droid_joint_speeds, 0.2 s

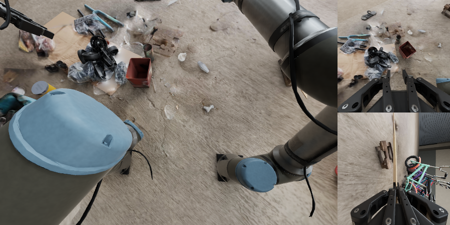R joints -76 -117 -71 -123 44 49, 600 -497 297, -24 -82 -52, -14 -50 86, 4. L joints -38 -76 -91 -101 66 87, 429 472 438, 35 -24 -91, -57 -82 0, 40. Camera 57 10 749, 31 5 -95, 6 -100 -3

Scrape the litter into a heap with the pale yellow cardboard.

[0.01, -0.51, 1.48, -0.66, 1.05, 0.36, 1.00, 0.00, 0.00, 0.00, 0.00, 0.00, 0.00, 0.54]
